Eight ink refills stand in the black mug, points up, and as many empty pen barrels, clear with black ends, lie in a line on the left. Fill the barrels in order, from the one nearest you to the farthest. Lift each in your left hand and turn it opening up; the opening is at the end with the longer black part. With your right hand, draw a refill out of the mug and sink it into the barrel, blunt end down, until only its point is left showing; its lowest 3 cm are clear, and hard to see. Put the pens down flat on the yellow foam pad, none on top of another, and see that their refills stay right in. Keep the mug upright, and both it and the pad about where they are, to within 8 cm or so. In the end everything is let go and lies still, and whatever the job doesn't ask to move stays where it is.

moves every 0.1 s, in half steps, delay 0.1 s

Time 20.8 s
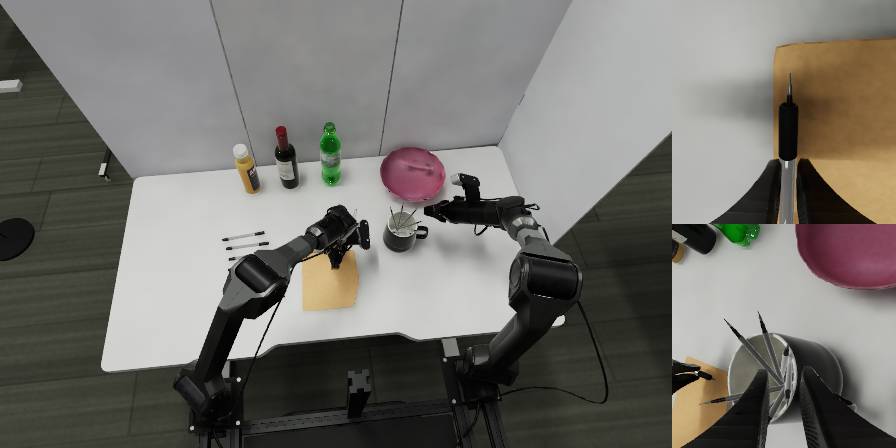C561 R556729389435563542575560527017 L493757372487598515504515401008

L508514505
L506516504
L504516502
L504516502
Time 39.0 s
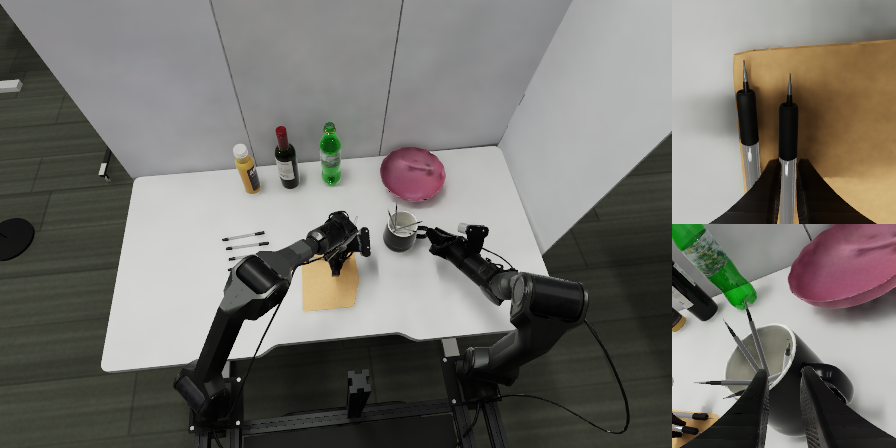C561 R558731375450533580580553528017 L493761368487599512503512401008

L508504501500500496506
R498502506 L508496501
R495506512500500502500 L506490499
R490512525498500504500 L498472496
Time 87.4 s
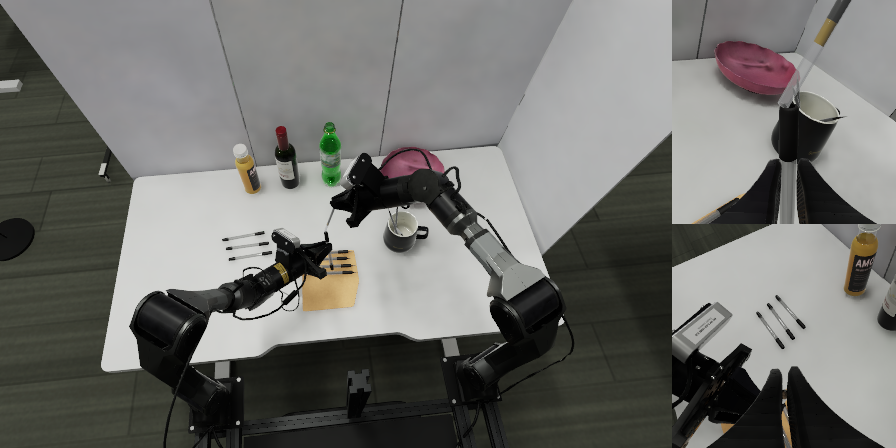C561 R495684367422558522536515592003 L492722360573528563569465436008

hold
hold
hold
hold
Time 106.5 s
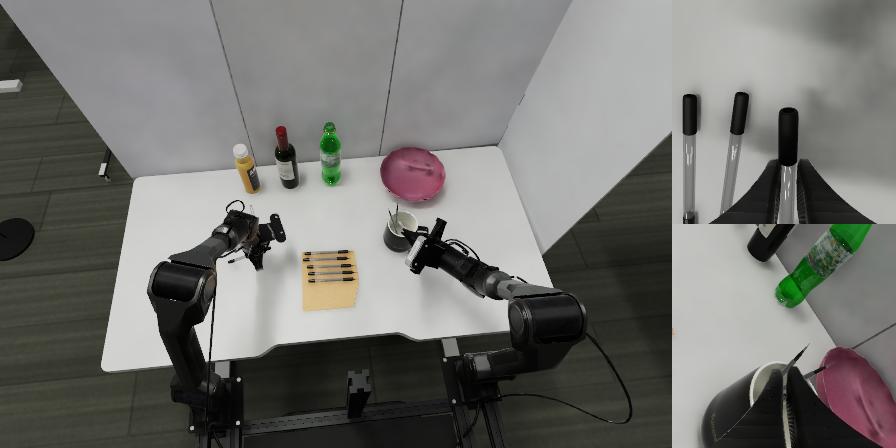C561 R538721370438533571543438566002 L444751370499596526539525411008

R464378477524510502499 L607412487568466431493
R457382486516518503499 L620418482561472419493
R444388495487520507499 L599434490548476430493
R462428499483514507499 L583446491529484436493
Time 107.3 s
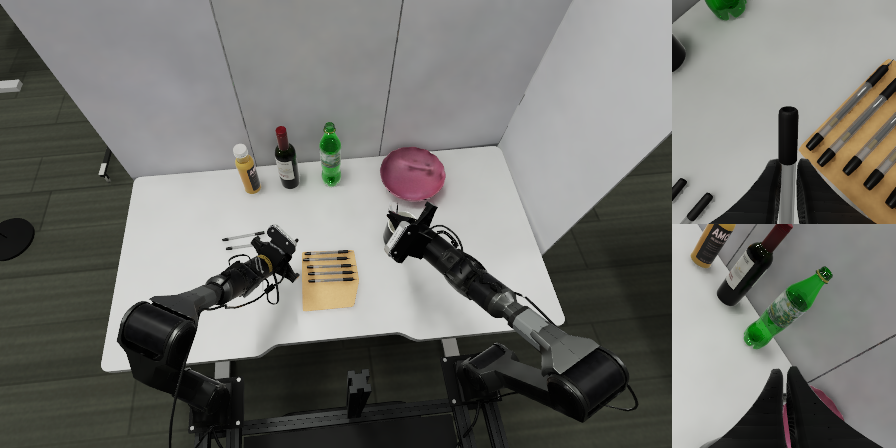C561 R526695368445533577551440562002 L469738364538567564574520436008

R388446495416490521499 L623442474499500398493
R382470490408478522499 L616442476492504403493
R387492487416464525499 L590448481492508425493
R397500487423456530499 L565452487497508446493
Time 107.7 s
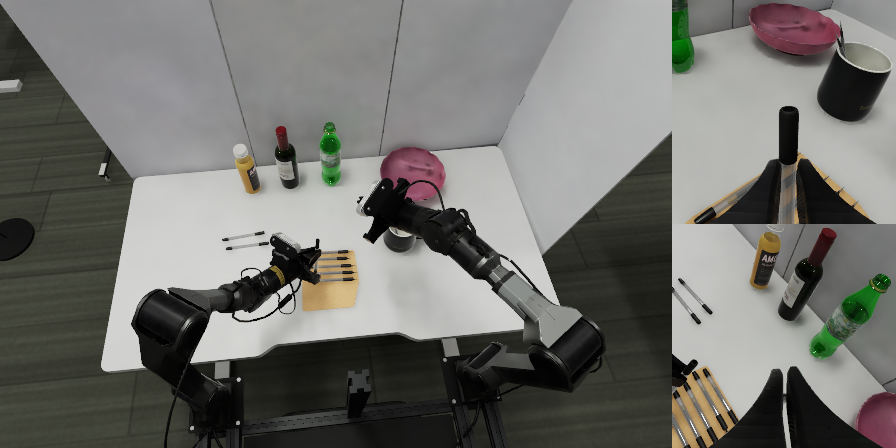C561 R508684368437555554553479582002 L486732360564540565576479438008

R428506492446464524499 L537464493500508470493
R454504494464474519499 L522474498501506484493
R480502498483488511499 L512480501502506494493
R494500503494496503499 L508482505502504496493
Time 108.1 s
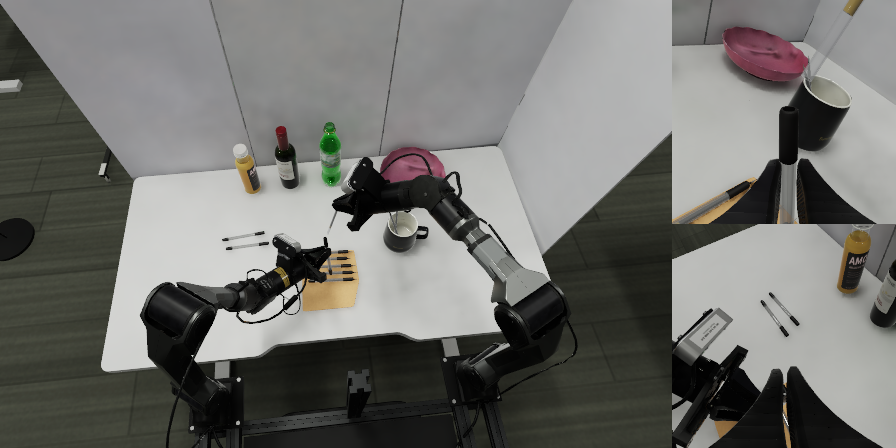C561 R495685366422558522536514592002 L492728359571531563570465438008

R500498506 L508480505504502496493
R501500508 L505480506
R501502506 L505480506
R501504506 L505480506
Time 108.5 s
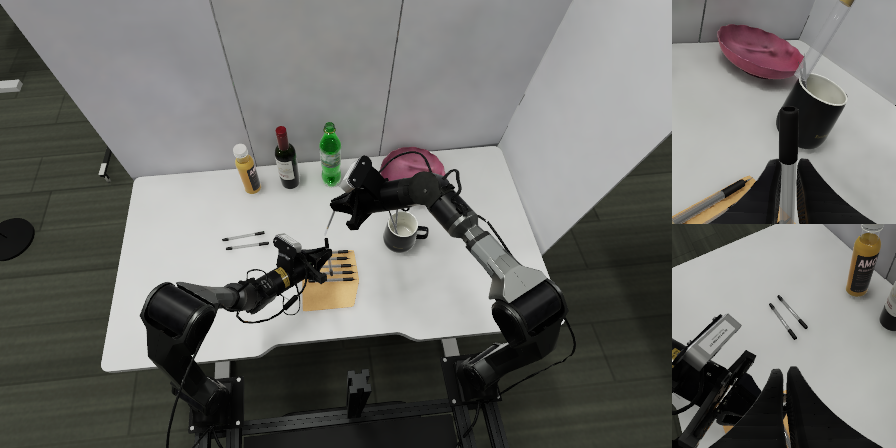C561 R495685366421558521536514592002 L492728359572531562569465437008

R501504506 L505480506
R501502506 L505480506
R504500504 L505482506
L504488504
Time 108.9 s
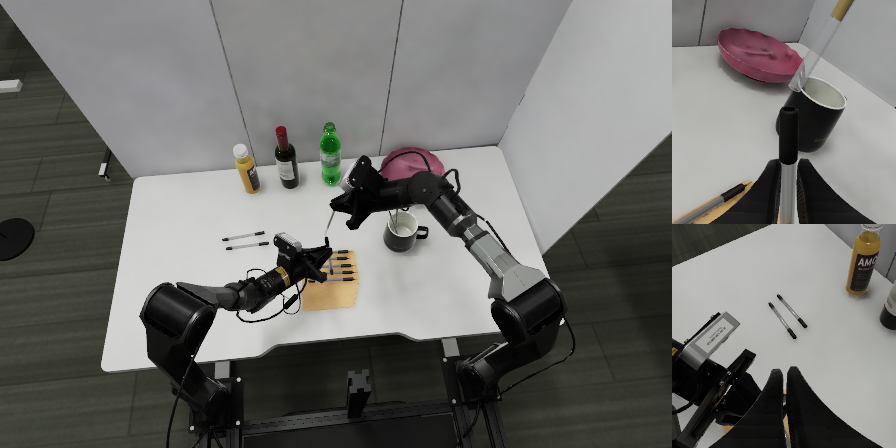C561 R495685366421558521536514592002 L492727360572529563569465436008

L502494502
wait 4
L498498498
L496498496
L498498496
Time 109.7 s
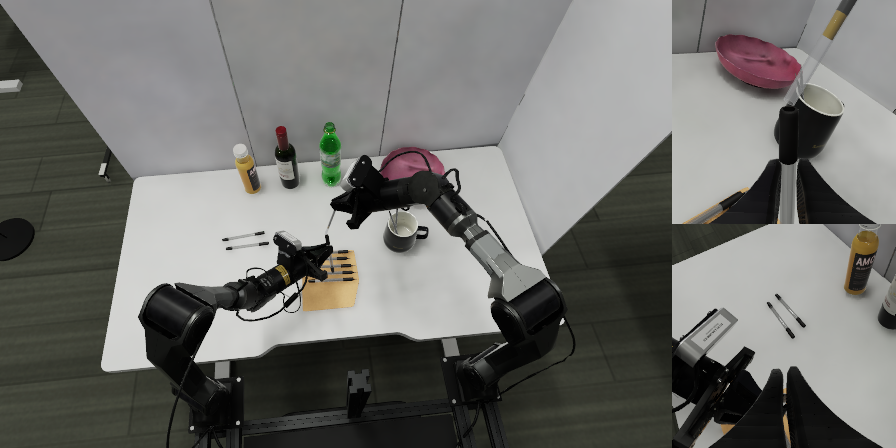C561 R495685367422558522536514592002 L493726360573528563569466436008

L498502496
L498504496
L498504496
L498500498
L498498498
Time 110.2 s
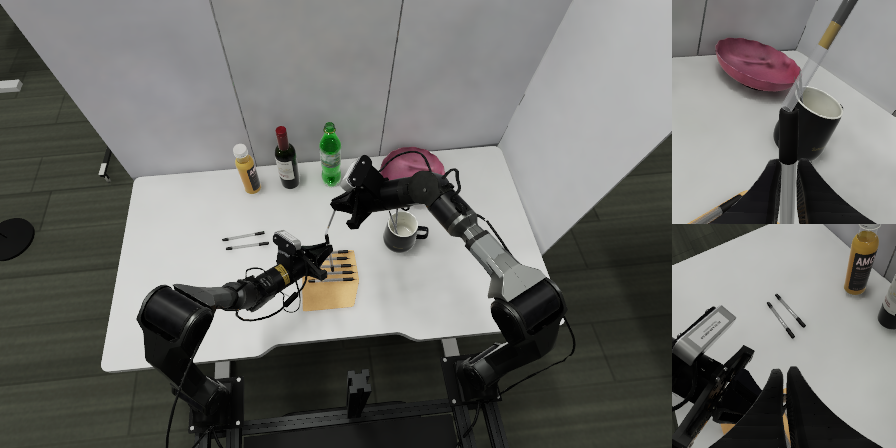C561 R495685367422558522536514592002 L492725360573528563569466436008

L498496500
L498494502
L498492504
L498490506
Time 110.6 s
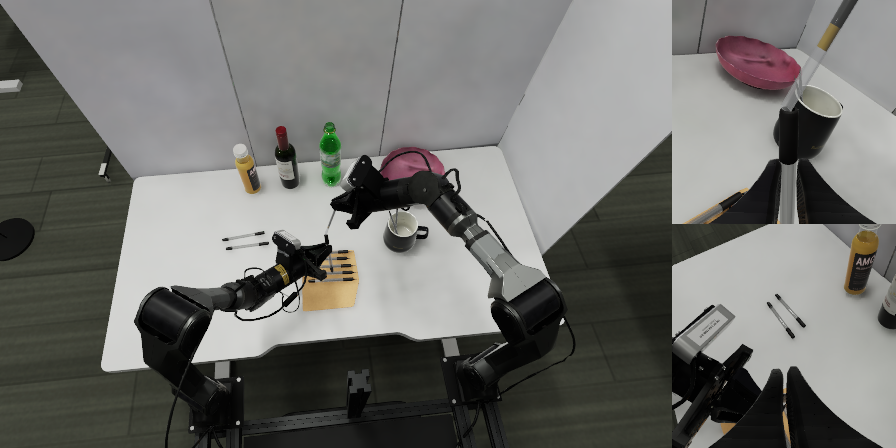C561 R495685367422558522536514592002 L492724360572529563569465436008

L500490506
L500490506
L500490506
L501490506
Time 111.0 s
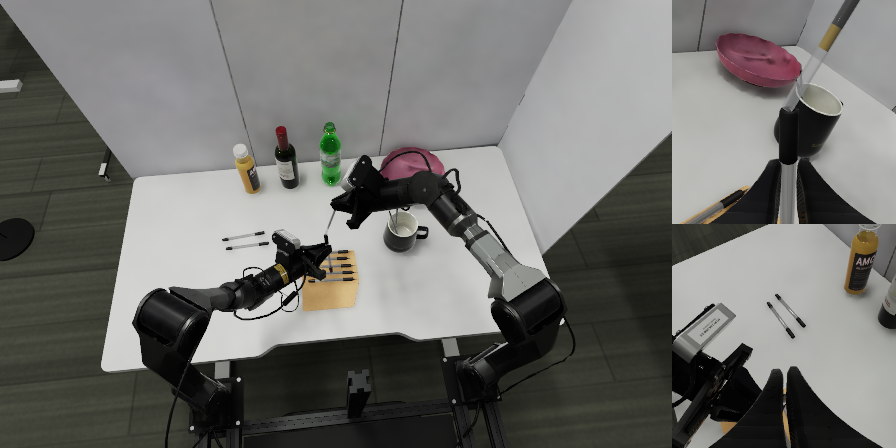C561 R495685367422558522536514592002 L492724360573530562569465436008

L501490506
L501490506
L500492504
L500494502
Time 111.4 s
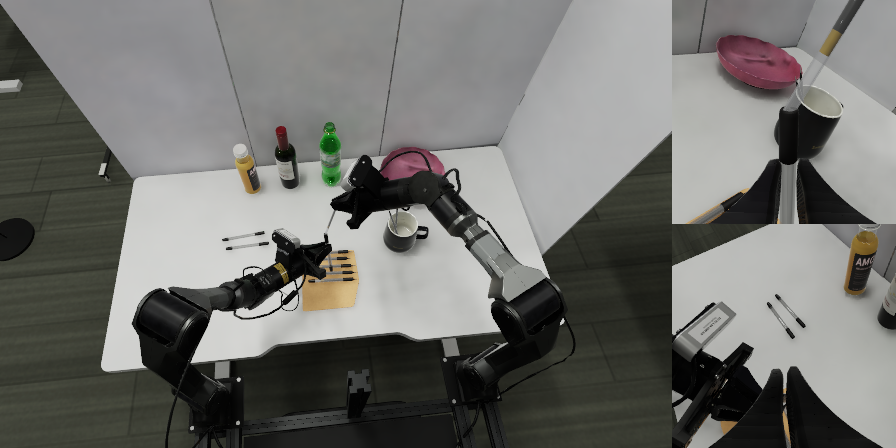C561 R495685367422558522536514592002 L492724360573530562569466436008

hold
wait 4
L495498508511504509493
L489500513524506520493
L487502517534508529493
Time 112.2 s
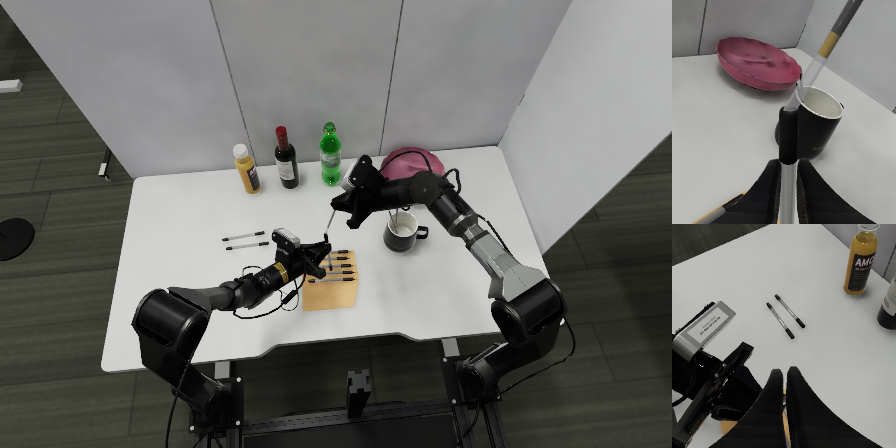C561 R495685367422558522536514592002 L491724361573529562569469435008

L484502519537510533493
L484500519537510533493
L486500519537508533493
L489500515530506529493
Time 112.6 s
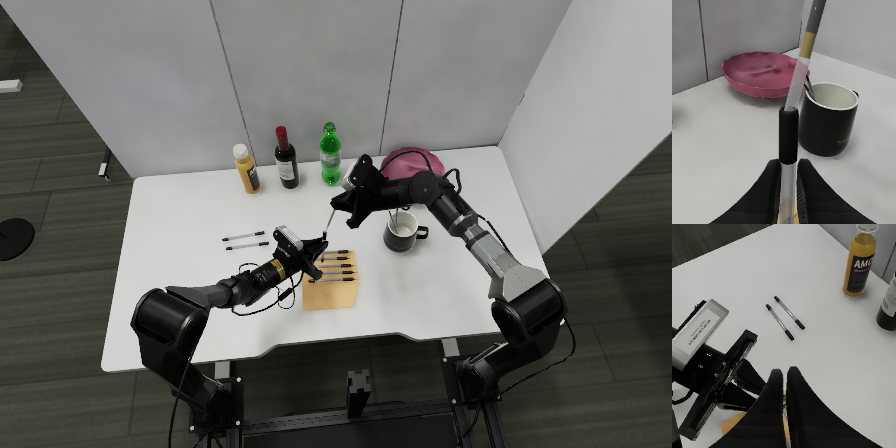C561 R495684367421558522537514592002 L489723363572529564567495426008

L491502513524504522493
R496514498 L493504509513502513493
R494526498 L494506505505500506493
R488552497 L498508502
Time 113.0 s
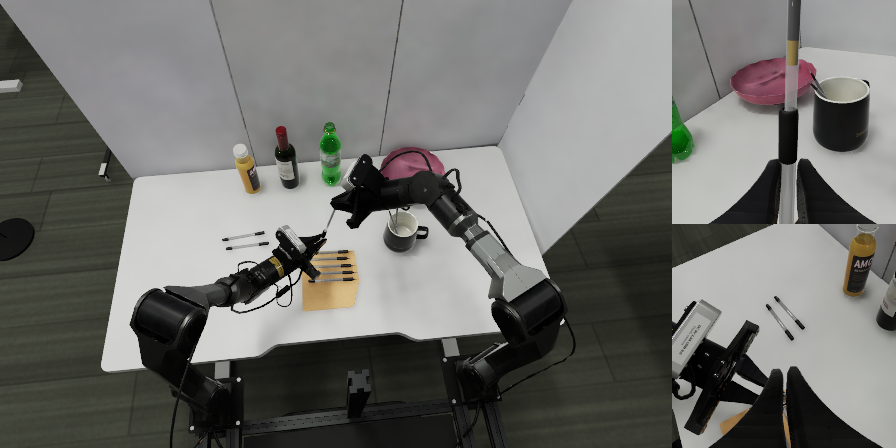C561 R495685367421558522537514592002 L489722364571528565564513424008

R482576497 L500508500
R478594498 L500508500
R476600498 L500508498
R476596498 L500506498
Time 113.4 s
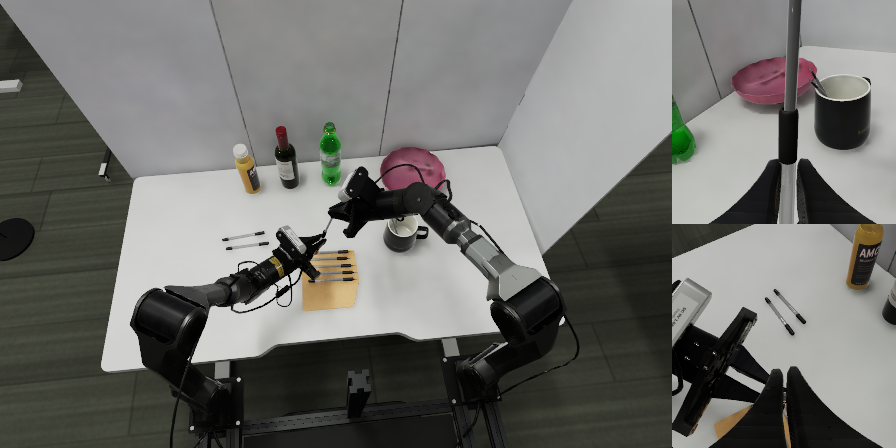C561 R493694366421557523536514592002 L488722364571528565564515424008

R478592498 L500504498
R486568499
R492546499
R496528500498500500516
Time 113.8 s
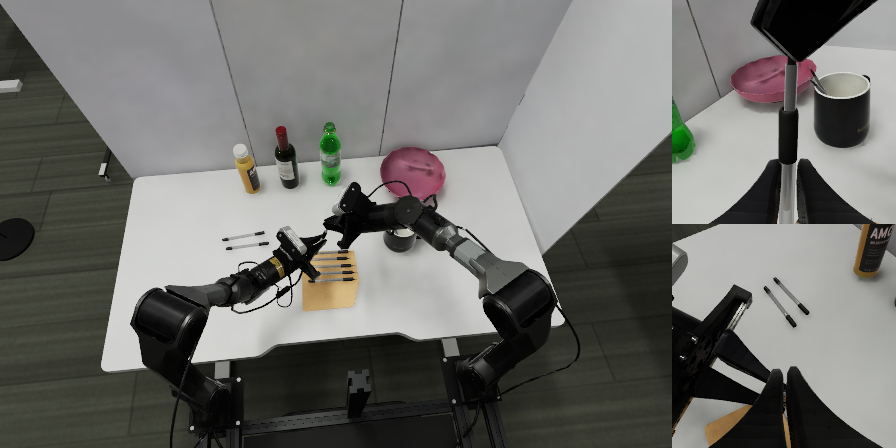C561 R490706366421557523536513592002 L489723364571529565564515424008

R496520500498500500516
R502512498498500500512
R506496500 L500508496
R522474500498508498500 L505514492497502512493
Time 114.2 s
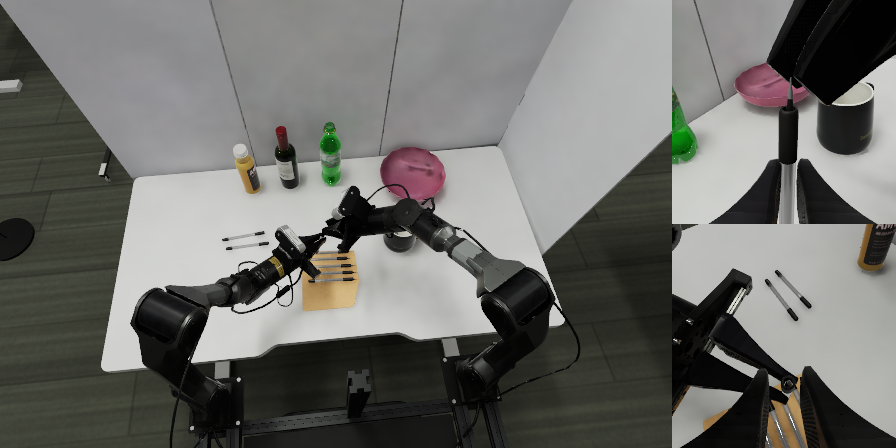C561 R491709365422558521535514593017 L488722365570527566565513425008

R538458501497514494500 L507520489496502520493
R569454512494530481500 L514538479492506546493
R590454526492542471500 L523548470490510567493
R614480550491558461500 L527562460483518589493
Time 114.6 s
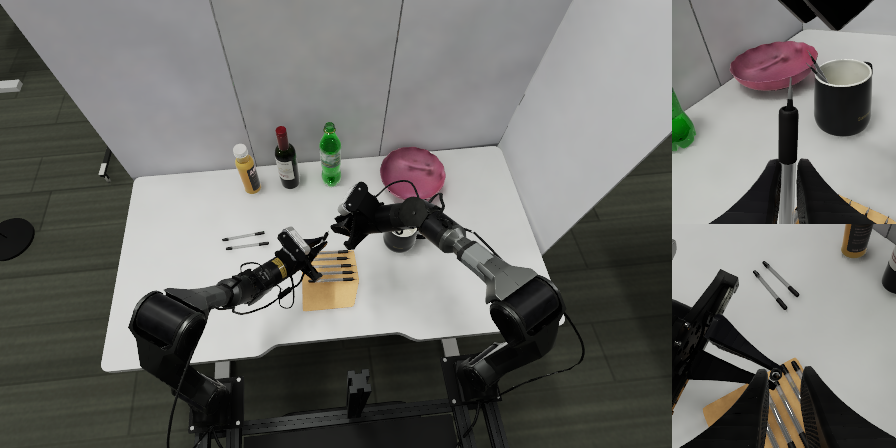C561 R498704365428564526544513589017 L489725363567538564563519424008

R631506565492568455500 L526574454476522600493
R632542577490574451500 L522580452467524604493
R628564581490574451500 L516582451461528605493
R606586577490568455500 L512588451449530602493
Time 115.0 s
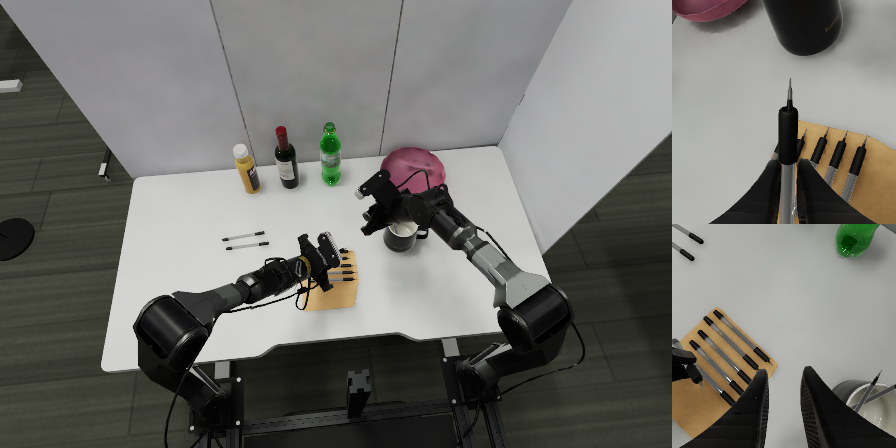C561 R518707374460582542573501568017 L495735357544574551539535415008

R586602571491560459500 L510590449442528597493
R556588553496542472500 L504588452441526583493
R533566539499526484500 L500584456444524572493
R512534523502512494500 L495564467458516549493
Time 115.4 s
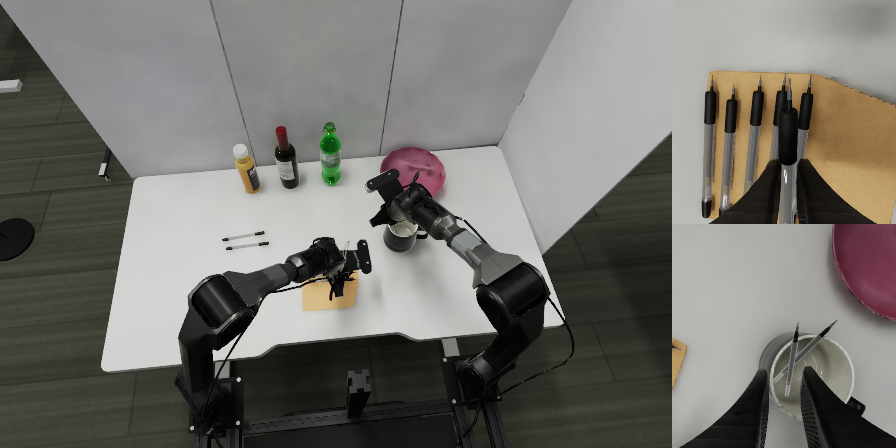C561 R532723384493590544589485543017 L498748352506598521512520403008

R501514514 L492546475473512532493
R495504510 L493524483487508517493
R495500508 L495510490493506509493
R494502505 L497504492496504506493
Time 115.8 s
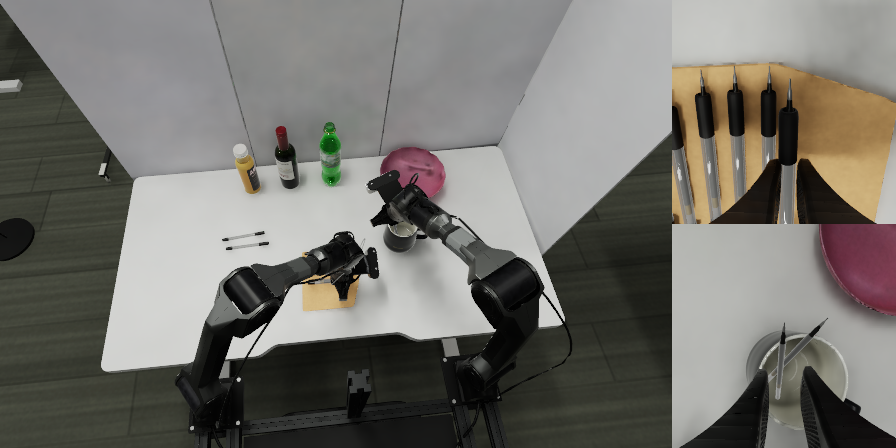C561 R533726385497590544590483540017 L498755349492599507506508400008

R494502505 L495502492496504506493
R496502506 L495502492496504506493
R496502504 L495502492498504506493
R498502500 L495502494498504506493
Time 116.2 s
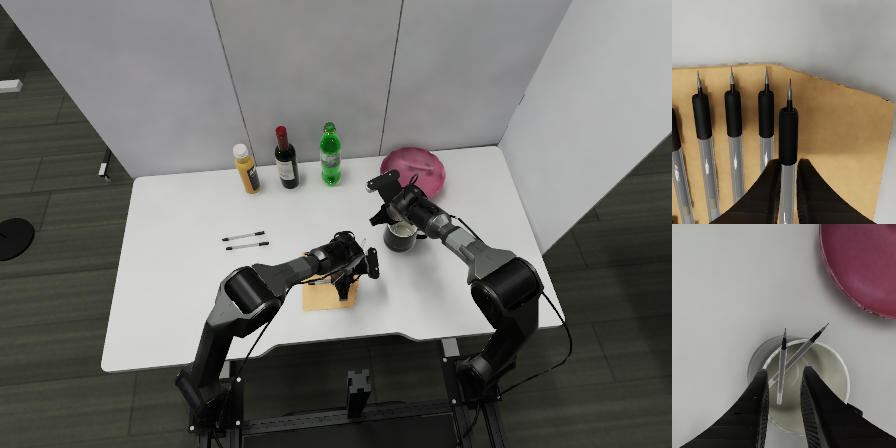C561 R533726386496589545590484540017 L498755349491599506506507400008

L496500496
hold
hold
hold
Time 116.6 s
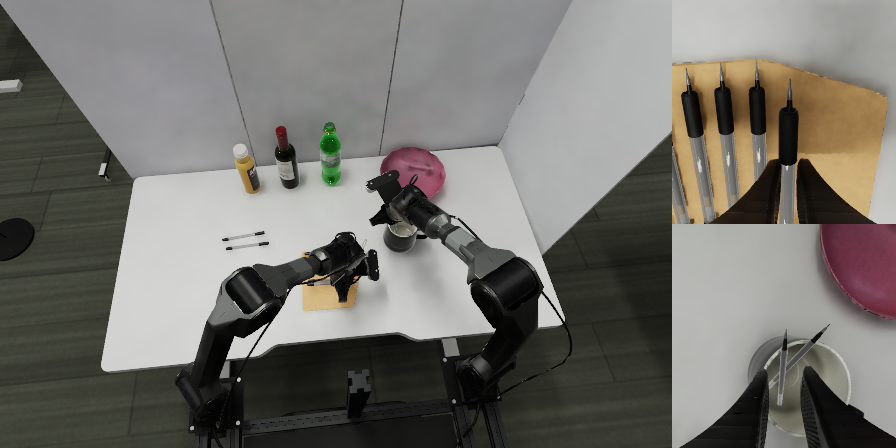C561 R533726386496589545590484540017 L498756348490599505504506400008

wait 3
L500512502
L498522500
L500530500
L500534500
L498530500
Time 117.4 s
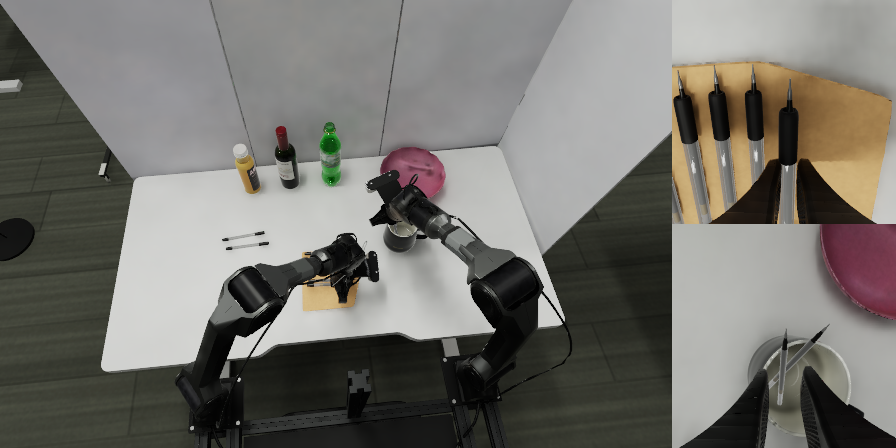C561 R533726386496589545590484540017 L498758348489599505504505400008

L496522500
L496514498500498498514
L496508500500498498506
R500506506498500500500 L496500500
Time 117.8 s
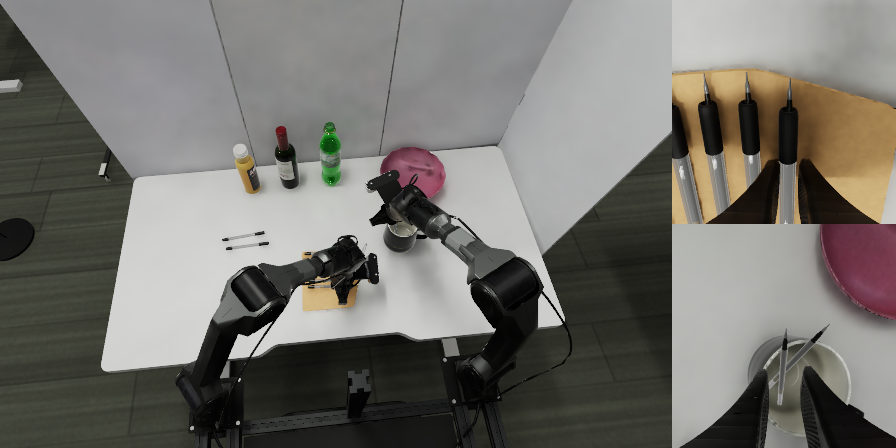C561 R533726386496589545590484540017 L498761348489599505503505400013

R499512510496500502500 L498494500
R498526520492500501500 L490478501
R498534530490500503500 L482460504
R494532530490500505500 L448450518500494500500
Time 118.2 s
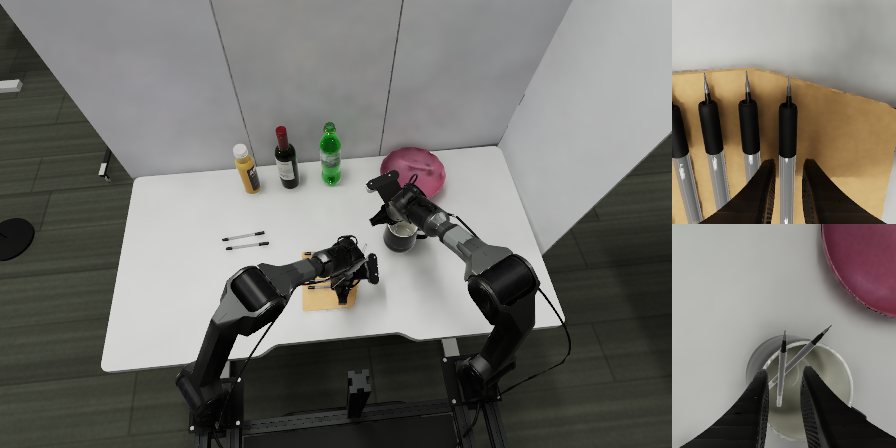C561 R533730388497591542590485540017 L498759348490599506503506400014

R494526524492500505500 L415450529498494500500
R493512515496500504500 L376466548496490500508
R493502509 L357480558494490500508
R496496506 L350494566492490499505
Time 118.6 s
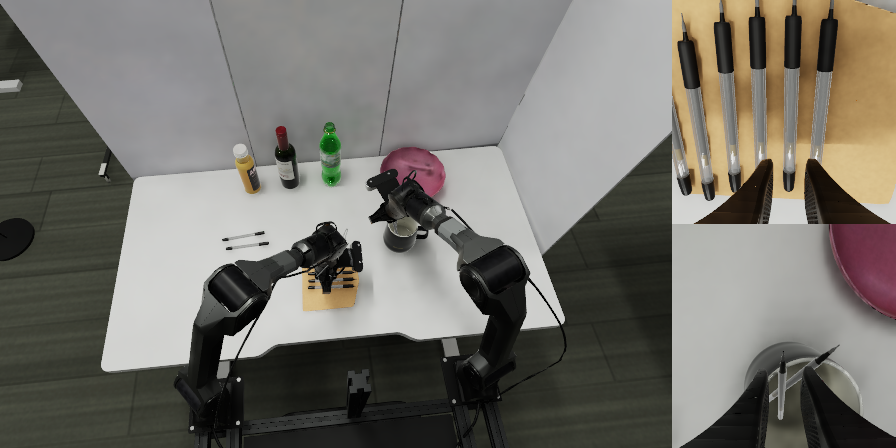C561 R533734390496592538591487540017 L485752354489599505505506400019

R496496506 L354500572494492498500
R496496504 L357506576494492498500
R498498504 L361510579494492498500
L367518581496492498500
